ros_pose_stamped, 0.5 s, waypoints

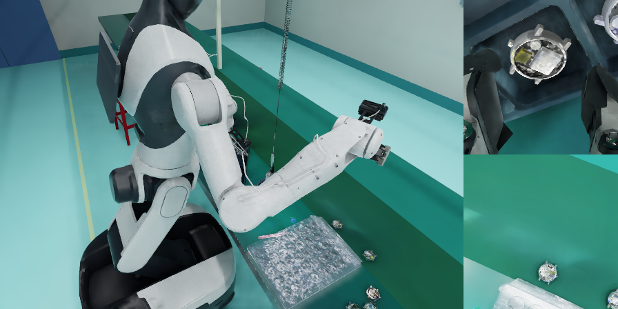R 453 -440 361, 73 32 -60, 40 -92 0, 120. L 235 97 43, 0 0 -100, -90 -43 0, 43. Camera -228 -853 886, 36 69 -62, 88 -47 0
right_pose: {position: {x: 0.4529, y: -0.4398, z: 0.3606}, orientation: {x: -0.876, y: -0.183, z: -0.438, w: 0.089}}
right_gripper: {position: 0.1202}
left_pose: {position: {x: 0.2352, y: 0.0966, z: 0.0426}, orientation: {x: -0.846, y: 0.533, z: 0.003, w: 0.000}}
left_gripper: {position: 0.0433}

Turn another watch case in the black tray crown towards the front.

left_pose: {position: {x: 0.2355, y: 0.0998, z: 0.0371}, orientation: {x: -0.841, y: 0.540, z: -0.001, w: 0.001}}
left_gripper: {position: 0.0428}
